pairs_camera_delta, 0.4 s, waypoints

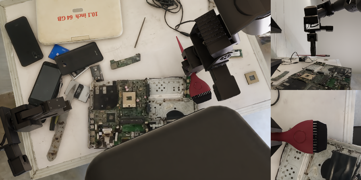R 164 -60 704, -1 25 97, -94 33 -9, 17. L -186 38 627, 93 -36 8, 0 20 98, 48. Camera 758, 0 -19 -98

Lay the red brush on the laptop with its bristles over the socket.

R: position x=-31 y=+15 z=-3 rotation rx=+0.3 ry=+5.2 rz=+25.1 grip=-13 | L: position x=+0 y=+0 z=+0 grip=+1
